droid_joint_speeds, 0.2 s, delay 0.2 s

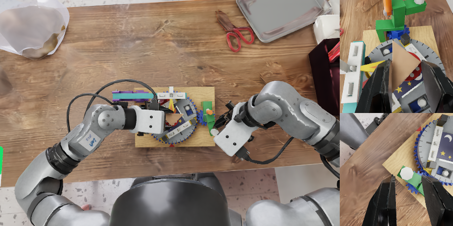R joints -61 -84 51 -27 22 -4 73, 196 -117 175, -13 38 -92, 71 68 18, 27. L joints -41 58 -36 -27 -23 25 -48, 237 5 147, 7 -82 -57, -95 11 -28, 32. Camera 106 9 737, 24 -1 -97, -5 -100 0

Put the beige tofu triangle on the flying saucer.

[0.00, 0.00, 0.00, 0.00, 0.00, 0.00, 0.00, 0.65, -0.01, 0.00, 0.00, 0.00, 0.00, 0.00, 0.00, 0.63]
